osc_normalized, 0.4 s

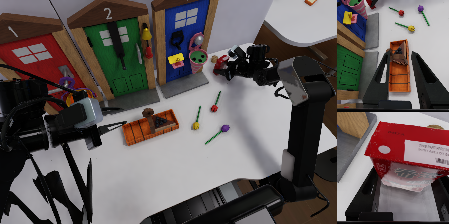R 545 -349 27, 76 41 -51, 47 -88 0, 51. L 291 107 294, 18 -86 -47, -94 -2 -33, 28. Camera 66 70 677, 46 -16 -88, -34 -94 0

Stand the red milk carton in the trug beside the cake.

[0.001, -0.005, -0.002, 0.002, 0.002, 0.003, 0.78, 0.000, 0.000, 0.000, 0.000, 0.000, 0.000, 0.41]
